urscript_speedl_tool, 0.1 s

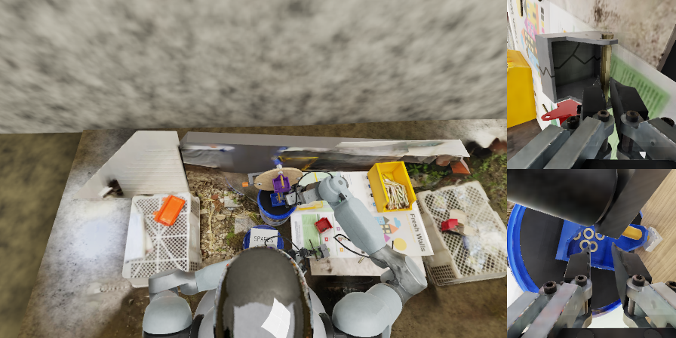R 115 1168 434, -54 82 20, -33 -43 84, 17. L 250 1239 203, 79 57 22, -55 82 -14, 8. Camera 1267, -1 90 44, 100 2 0

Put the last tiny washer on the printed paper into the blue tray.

speedl(in_tool([-0.004, -0.002, -0.044, 0.00, 0.00, 0.00]), a=5) # right
rq_move(205) # right
speedl(in_tool([0.000, 0.000, 0.000, 0.00, 0.00, 0.00]), a=5) # left
rq_move(255) # left
